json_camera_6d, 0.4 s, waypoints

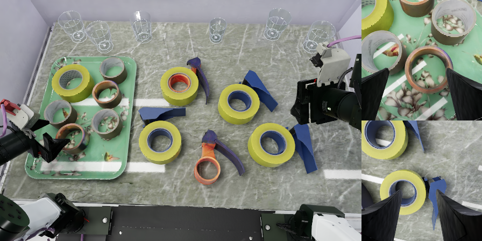R 311 -34 605, -14 -29 95, 97 -22 8, 50. L -361 30 687, 53 -48 70, 79 58 -21, 86. Camera 731, -2 -40 -92
{"right": {"position": [0.311, -0.034, 0.605], "rotation": [-0.184, -0.933, -0.310, 0.973, -0.218, 0.080], "gripper": 0.050}, "left": {"position": [-0.361, 0.030, 0.687], "rotation": [0.302, -0.664, -0.684, 0.790, 0.576, -0.211], "gripper": 0.086}}

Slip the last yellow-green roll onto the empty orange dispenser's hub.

{"right": {"position": [0.311, -0.033, 0.605], "rotation": [-0.184, -0.933, -0.310, 0.972, -0.219, 0.081], "gripper": 0.050}, "left": {"position": [-0.343, -0.125, 0.745], "rotation": [0.589, -0.620, -0.518, 0.495, 0.784, -0.375], "gripper": 0.054}}
